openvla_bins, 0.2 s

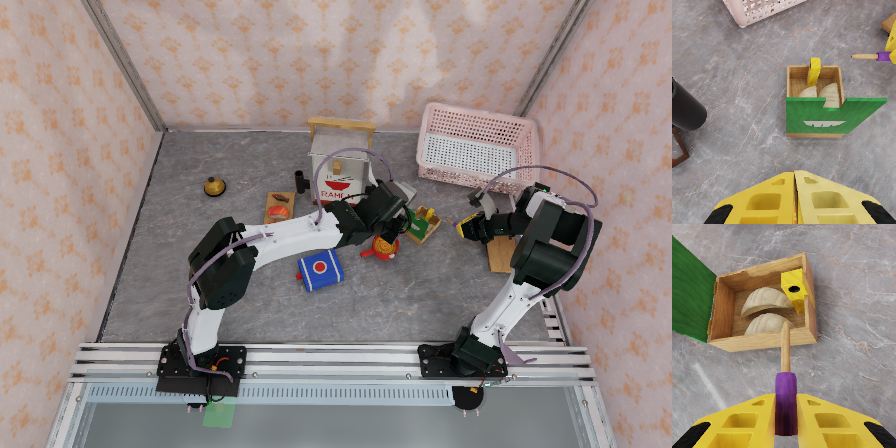R 338 7 1005, -68 6 73, 65 -41 64, 10. L 144 -17 918, 49 -12 86, 75 57 -35, 0. Camera 939, 1 -50 -86

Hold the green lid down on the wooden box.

128 128 128 128 128 128 7 135 129 131 128 129 129 0
